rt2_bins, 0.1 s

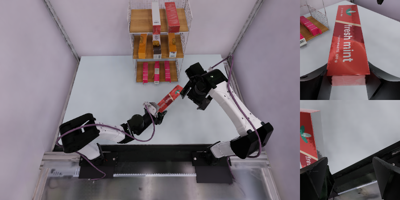R 240 -190 225, 34 -9 -94, -61 -78 -14, 85. L 232 -41 158, 72 -69 -2, -69 -72 0, 51. Camera -173 9 947, 50 1 -86, 0 -100 -2

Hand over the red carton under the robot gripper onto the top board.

0 127 127 128 128 128 129 9 132 135 149 127 127 140 225
